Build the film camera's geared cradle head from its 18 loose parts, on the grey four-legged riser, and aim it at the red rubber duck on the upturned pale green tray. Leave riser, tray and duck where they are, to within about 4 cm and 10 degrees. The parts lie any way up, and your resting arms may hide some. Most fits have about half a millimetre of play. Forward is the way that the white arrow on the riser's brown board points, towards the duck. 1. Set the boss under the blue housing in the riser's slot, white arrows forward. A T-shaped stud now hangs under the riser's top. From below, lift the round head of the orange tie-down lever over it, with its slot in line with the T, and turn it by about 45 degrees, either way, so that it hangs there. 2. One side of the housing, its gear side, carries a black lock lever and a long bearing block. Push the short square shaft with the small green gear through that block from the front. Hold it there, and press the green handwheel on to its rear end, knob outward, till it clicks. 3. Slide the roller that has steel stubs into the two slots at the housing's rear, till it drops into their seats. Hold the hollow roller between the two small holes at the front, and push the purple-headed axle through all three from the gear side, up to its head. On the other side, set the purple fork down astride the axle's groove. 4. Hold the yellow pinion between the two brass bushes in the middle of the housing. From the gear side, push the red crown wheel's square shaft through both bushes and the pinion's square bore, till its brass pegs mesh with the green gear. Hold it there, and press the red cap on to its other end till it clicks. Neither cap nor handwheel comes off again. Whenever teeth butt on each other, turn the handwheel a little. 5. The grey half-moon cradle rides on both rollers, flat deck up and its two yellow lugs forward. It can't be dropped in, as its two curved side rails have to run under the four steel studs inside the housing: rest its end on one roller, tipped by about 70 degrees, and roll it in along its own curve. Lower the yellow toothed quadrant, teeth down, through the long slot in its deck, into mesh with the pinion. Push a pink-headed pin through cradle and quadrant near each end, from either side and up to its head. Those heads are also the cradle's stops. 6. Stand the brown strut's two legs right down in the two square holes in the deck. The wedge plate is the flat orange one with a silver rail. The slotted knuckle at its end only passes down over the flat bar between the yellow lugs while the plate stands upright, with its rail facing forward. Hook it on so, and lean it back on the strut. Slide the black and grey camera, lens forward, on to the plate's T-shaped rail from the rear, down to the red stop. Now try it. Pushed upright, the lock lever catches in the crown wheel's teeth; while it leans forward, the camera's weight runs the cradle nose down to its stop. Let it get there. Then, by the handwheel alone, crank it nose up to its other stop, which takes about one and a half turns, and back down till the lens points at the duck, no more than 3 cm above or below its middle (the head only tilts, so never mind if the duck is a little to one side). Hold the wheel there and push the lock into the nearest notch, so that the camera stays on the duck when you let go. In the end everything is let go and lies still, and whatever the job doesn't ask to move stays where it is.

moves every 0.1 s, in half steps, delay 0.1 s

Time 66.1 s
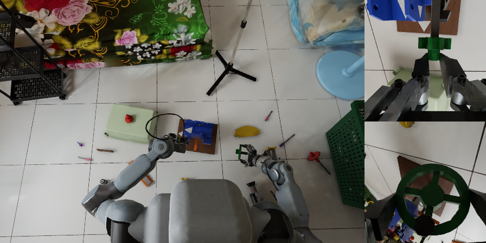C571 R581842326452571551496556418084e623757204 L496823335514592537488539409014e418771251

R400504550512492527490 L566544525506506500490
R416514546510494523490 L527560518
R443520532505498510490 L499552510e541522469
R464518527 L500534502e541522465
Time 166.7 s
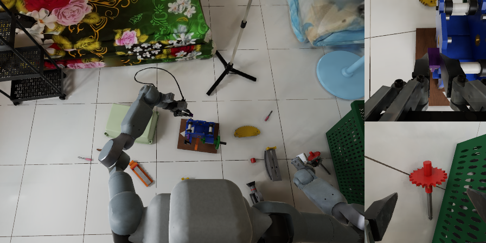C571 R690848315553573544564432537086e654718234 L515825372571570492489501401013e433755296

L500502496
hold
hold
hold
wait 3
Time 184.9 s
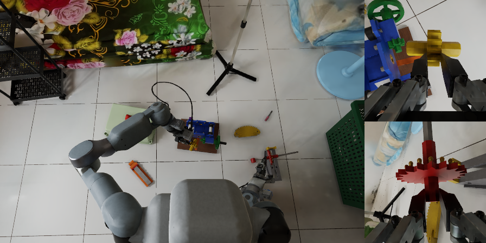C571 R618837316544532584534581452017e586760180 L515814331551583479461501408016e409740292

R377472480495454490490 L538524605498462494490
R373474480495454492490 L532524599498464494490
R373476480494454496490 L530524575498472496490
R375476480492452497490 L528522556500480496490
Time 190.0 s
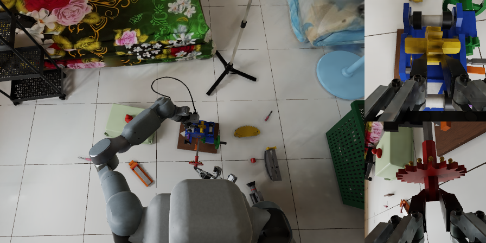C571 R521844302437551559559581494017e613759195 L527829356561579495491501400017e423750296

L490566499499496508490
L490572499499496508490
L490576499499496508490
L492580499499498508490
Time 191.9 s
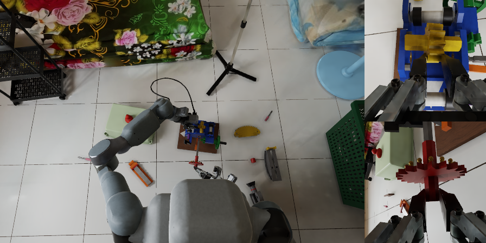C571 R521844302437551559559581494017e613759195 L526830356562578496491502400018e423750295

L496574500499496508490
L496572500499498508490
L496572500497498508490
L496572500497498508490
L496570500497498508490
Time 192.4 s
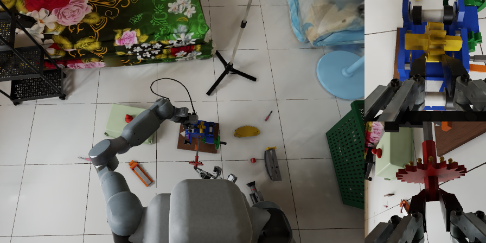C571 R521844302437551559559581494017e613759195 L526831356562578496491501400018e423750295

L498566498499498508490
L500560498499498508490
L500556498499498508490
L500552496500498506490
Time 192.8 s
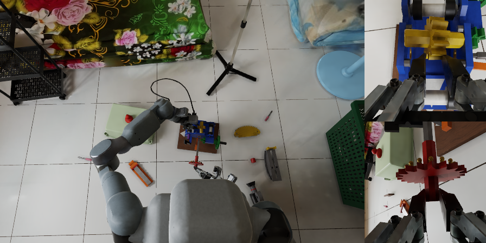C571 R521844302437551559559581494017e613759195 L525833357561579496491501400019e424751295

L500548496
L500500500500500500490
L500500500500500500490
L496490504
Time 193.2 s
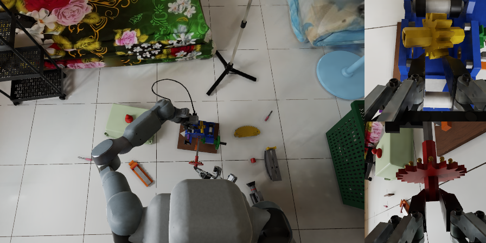C571 R521844302437551559559581494017e613759195 L525834358560580497492502400020e425751295

hold
hold
hold
hold
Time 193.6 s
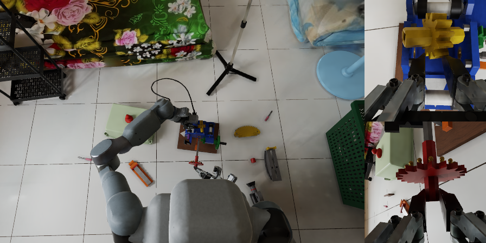C571 R521844302437551559559581494017e613759195 L526833358560580497492502400020e424751295

L499492492498500502490
L499484484496500506490
L503480488
L504480494
L500484498
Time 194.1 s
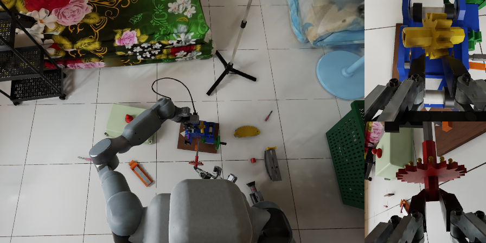C571 R521844302437551559559581494017e613759195 L526830356558581496492500400020e423750296

L498484500
L500484500
L500484500
L500482500
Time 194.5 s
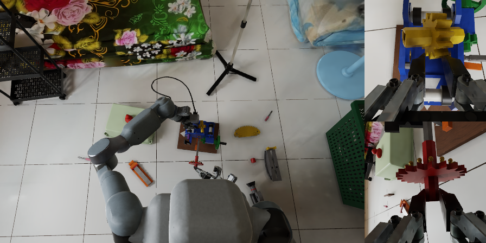C571 R521844302437551559559581494017e613759195 L526827356558581495492500400020e422749296

L500482502
L500488502
L500496500
hold
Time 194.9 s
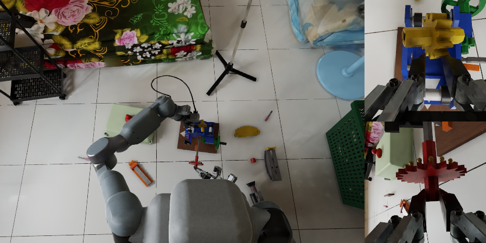C571 R521844302437551559559581494017e613759195 L526825356558581496492500400020e422748296

hold
L498504498
L498506498
L498508498
L500510500
L498512500
L500512498
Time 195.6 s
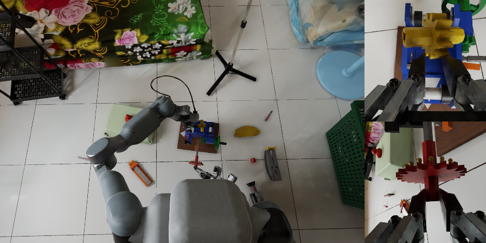C571 R521844302437551559559581494017e613759195 L525825356558581496492500400020e422748296

L502512496
L502514496
L502522496
L502528496
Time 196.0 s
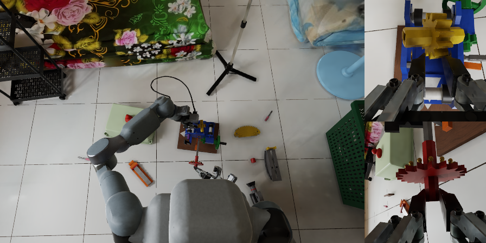C571 R521844302437551559559581494017e613759195 L525827356559581496492501400020e422749296

L502530496
L502528498
L500530498
L500530496
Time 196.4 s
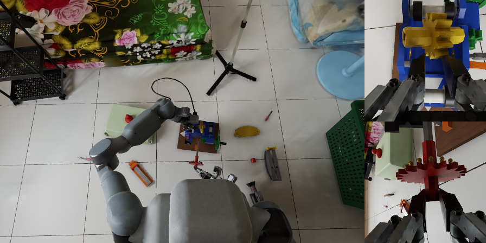C571 R521844302437551559559581494017e613759195 L525832356559581496492501400020e424750296

L500522494
L503520492
L503522490
L503524490
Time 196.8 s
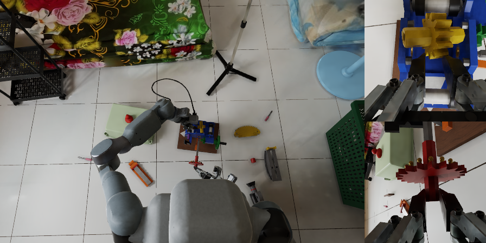C571 R521844302437551559559581494017e613759195 L525835357559581497493501400020e425751296

L503522490
L503526490
L503532490
L501530490
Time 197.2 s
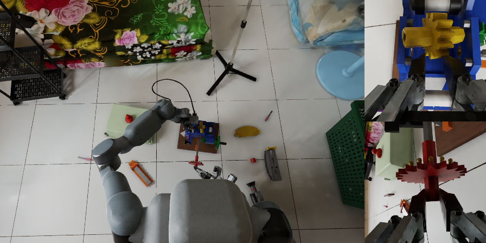C571 R521844302437551559559581494017e613759195 L526836357560580496492501400020e426751296

L497526490
L493524489
L491522491
L491522491
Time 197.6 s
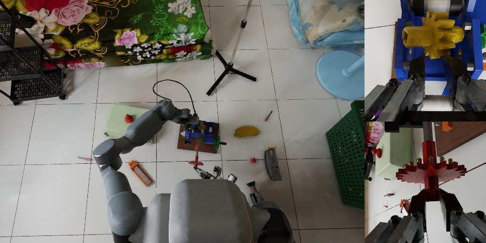C571 R521844302437551559559581494017e613759195 L527837357560580496492501400020e426752296

L491522491
L491522491
L496510496
hold
hold
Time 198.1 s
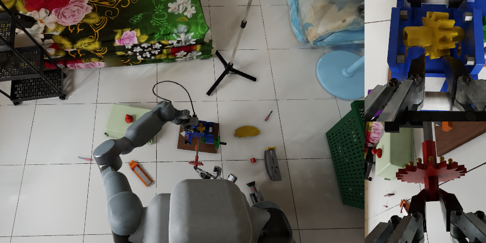C571 R521844302437551559559581494017e613759195 L525839356558581496492501400020e426752295

hold
hold
L500502498
L498502500
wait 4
R502500502501500492490
R502500506501500486490
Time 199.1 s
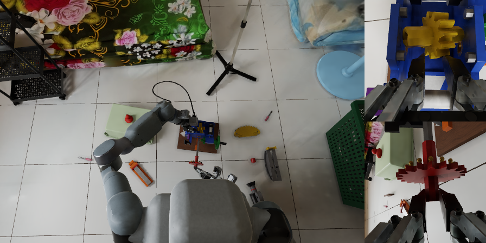C571 R522845302438552559560580494017e613759195 L525840356558581496492500400020e426752295

R498496506501500488490
R498496506499500490490
R498496506
R495494508
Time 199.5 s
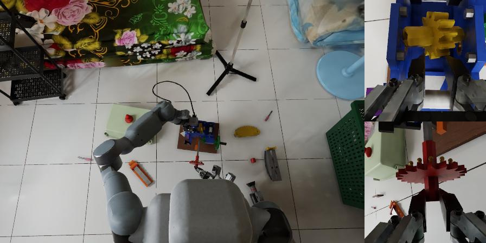C571 R522845303443557559567574493017e612759195 L525840356558581496492500400020e426752295

R499498508
R501498508
R501500510
R503500512
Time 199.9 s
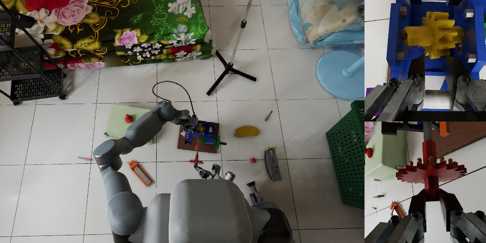C571 R522844304442557559567574494017e612760195 L525840356558581496492500400020e426752295

R503500512
R503502512
R503502512
R503500512
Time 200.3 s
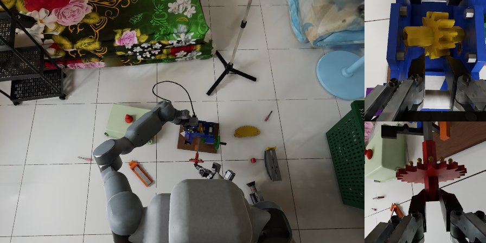C571 R522844306442557559567574494017e612761196 L525840356558581496492500400020e426752295

R503500512
R503500512
R503500512
R503500512
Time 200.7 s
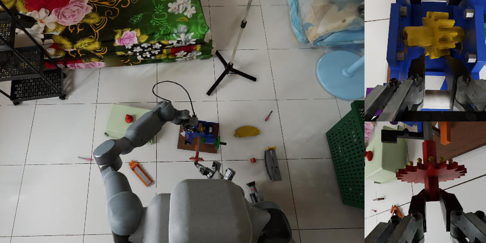C571 R522844308442557559567574494017e612762198 L525840356558581496492500400020e426752295

R501500510
R502500506
hold
hold
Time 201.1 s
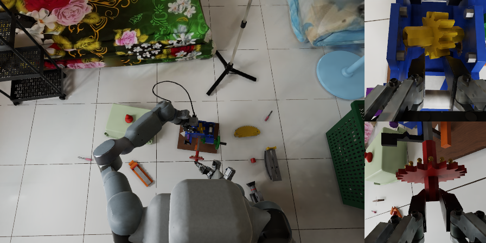C571 R522844310442557559567574494017e612763198 L525840356558581496492500400020e426752295

hold
R501500510
R503500518
R504500526
R504500526
R506500529
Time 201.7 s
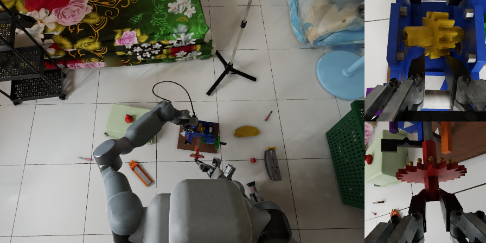C571 R523844313442557559567574494017e611764200 L525840356558581496492500400020e426752295

R506500527
R504498528
R504498530
R506498531 L498504500
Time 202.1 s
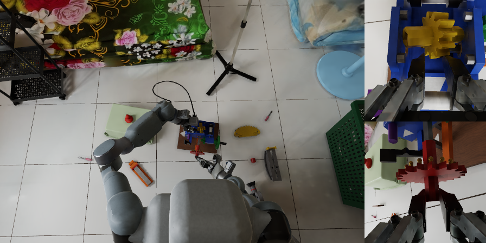C571 R523844318442557558567574493017e611766204 L525839356559581496492500400020e427752295

R506500527
R503498518
R503498516
R503498516
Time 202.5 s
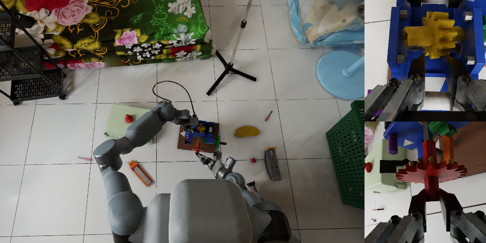C571 R524844323442557559567574494017e610768206 L525840356559581496492500400020e427752295

R503500518502500502490
R503500516
R503498516
R503498514 L496502500
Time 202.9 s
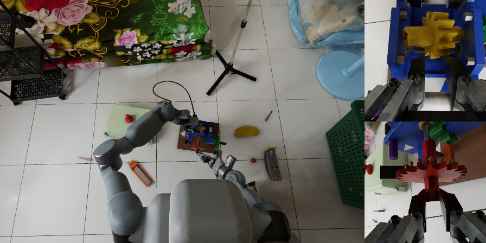C571 R524844325442556558566575494017e610769208 L526840356559581496492500400020e427752295

R503498514 L496502500
R503498510
R502498506
R502498504
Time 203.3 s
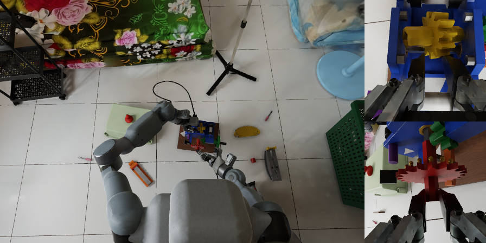C571 R525844327442556559566575494017e610769209 L526840356559581496492500400020e427752295

R502498504
R502498504
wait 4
R501498508
R501498514
R503498516
R503498518
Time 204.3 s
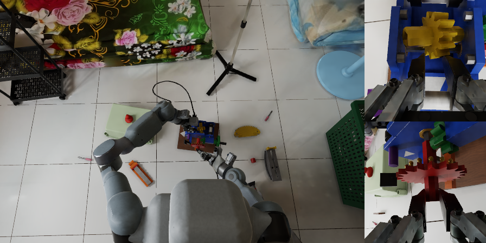C571 R525844328442556559566575494017e609770210 L525840356559581496492501400020e427752295

R503498518
R501498512
R501498508
R499498508
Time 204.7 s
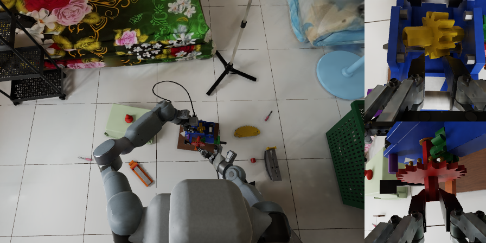C571 R525844331442556559566575494017e609771212 L525840356558581496492501400020e426752295

R500498506
R500498504
R500498504
R500498504
R500498504
R500498504
R500498504
R500498504
R500498504
R500498504
R500498504
R500498504
R500498504
R500498502 L498496500
R498498500 L498492500
R498498496 L496486500
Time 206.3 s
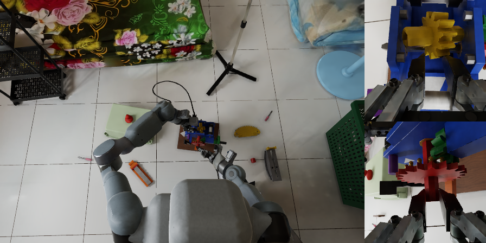C571 R525844331442556559566575494017e609771212 L525840356558581496492500400020e426752295

R499498492 L496482500
R497498484 L498474500
R496500476 L498468502
R493502463 L500464502
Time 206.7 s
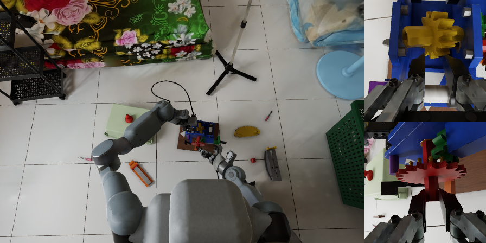C571 R525844330442556560566575494017e609770211 L523838356558582496493500400020e425752295

R491502455 L504462504
R490502451 L510456505
R488502447 L514452503
R485504441 L513448507502502494490
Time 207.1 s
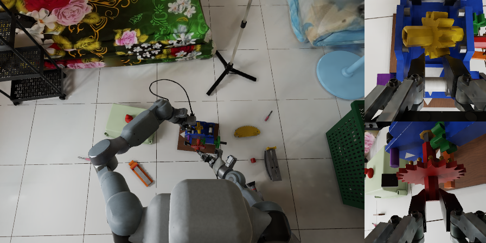C571 R526843325444555561567574494017e610768207 L522834355557582495492499400020e422750295

R481508434496496502490 L511446513504500496490
R481506438 L509450519506498496490
R484504443 L513454515504500496490
R486504445 L511468513
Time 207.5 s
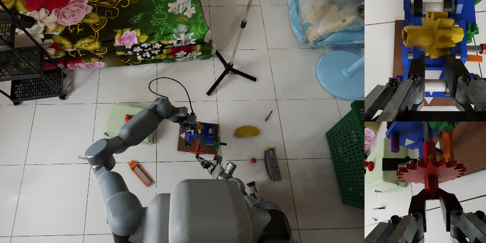C571 R524844317443556561566574494017e611765201 L522828354557582494492498400020e420748295

R488504449 L511476515504500496490
R489504461 L509480515504500496490
R491504467 L509480515
R491502467 L509482515
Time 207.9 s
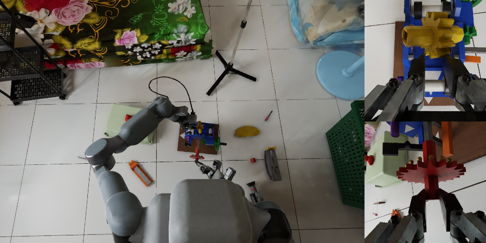C571 R523844310443556560566575494017e612762198 L522827354557582494492498400020e420748295

R491502467 L509482515
R492502473 L509482515
R492504475 L509482515
R492504473 L509482515
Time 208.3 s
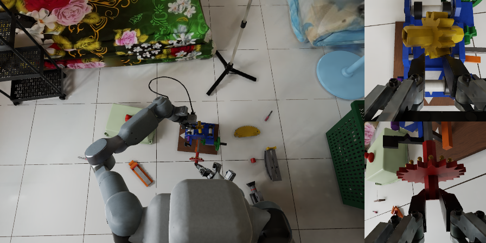C571 R523844307443556560566575494017e612761196 L522827355557582494492499400020e420748295

R492502475 L507484511
R494502479 L506490504
R493502481 L504494502
R493504483 L502496502
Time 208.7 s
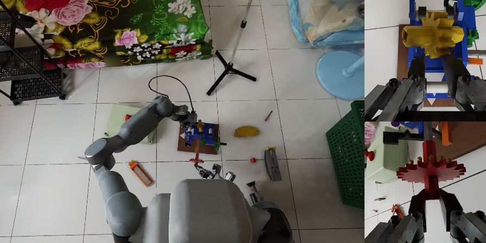C571 R522844305443556560566575494017e612760195 L523825356558581495492500400020e420747296

R493502485 L502496502
R495502488
R495502488
R495502488
R495502488
R493502487
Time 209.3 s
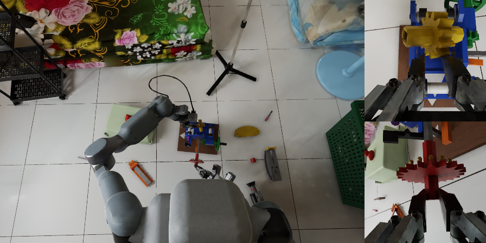C571 R522844305443556560566575494017e612760195 L523824356559581495492500400020e420747296

R495502490
R495502492
R495502492
R495502492
R495502492
R496502494
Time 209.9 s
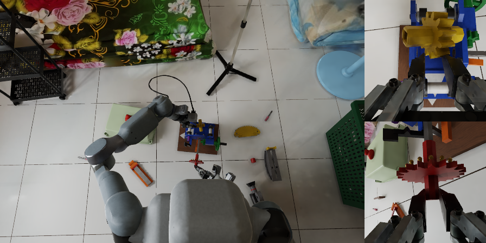C571 R522844304443556560566575494017e612759194 L523824356559581495492500400020e420747296

R496502496
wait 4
R500500496
R503500492500498500490
R507500489500496498490
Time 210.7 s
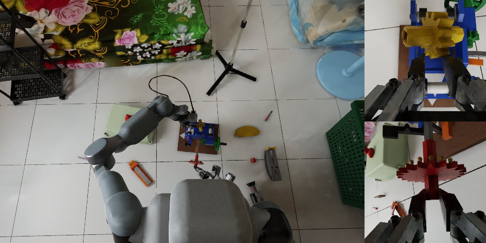C571 R521844303442556559566575494017e613759194 L523824356559581495492500400020e420747296

R511500491
R509498493502498498490
R508498495502498500490
R508498499
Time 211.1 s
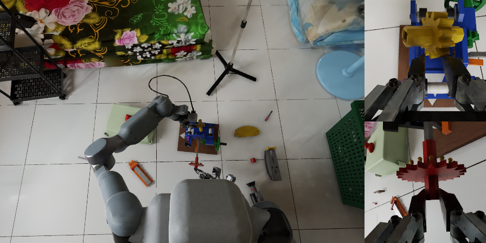C571 R522844300440556557567575497017e614758194 L523824356559581495492500400020e420747296

R508500503
R508500505
R508500505
R506500504
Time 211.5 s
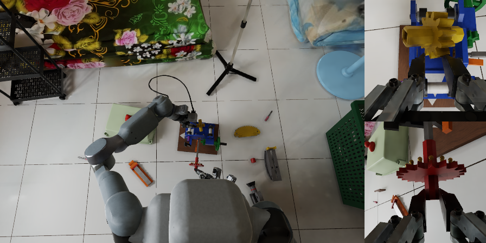C571 R522844300440556557567575497017e615757194 L523824356559581495492500400020e420747296

R504500504
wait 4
L492480495498500502490
L487458491496500504490
L450468468489500515490
